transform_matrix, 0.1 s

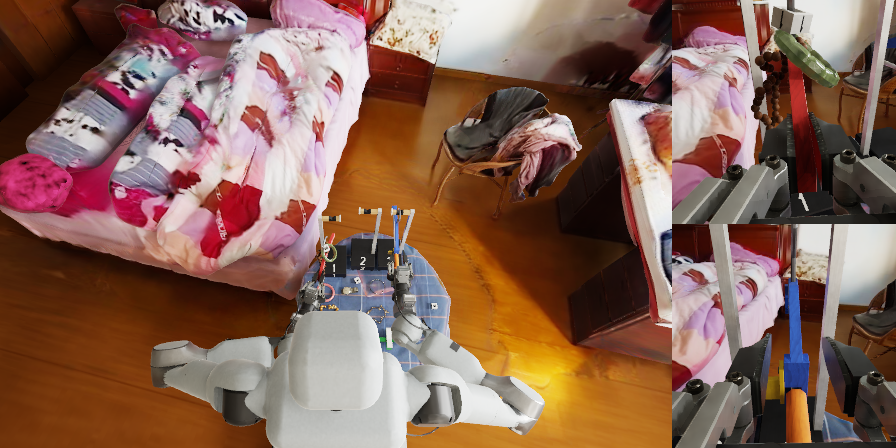R 511 -213 286, 99 -2 -12, -2 -100 0, 37. L 428 67 294, 96 -24 -14, -24 -97 1, 10. Camera -100 -13 1442, 53 2 -84, 2 -100 -1
right matrix: 0.124 -0.017 0.992 0.511 -0.001 -1.000 -0.017 -0.213 0.992 0.001 -0.124 0.286; gripper: 0.037
left matrix: 0.139 -0.242 0.960 0.428 -0.029 -0.970 -0.241 0.067 0.990 0.006 -0.142 0.294; gripper: 0.010

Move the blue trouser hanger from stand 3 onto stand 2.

right matrix: 0.121 -0.020 0.992 0.522 -0.001 -1.000 -0.020 -0.214 0.993 0.001 -0.121 0.285; gripper: 0.038
left matrix: 0.139 -0.243 0.960 0.438 -0.029 -0.970 -0.241 0.064 0.990 0.006 -0.142 0.294; gripper: 0.000
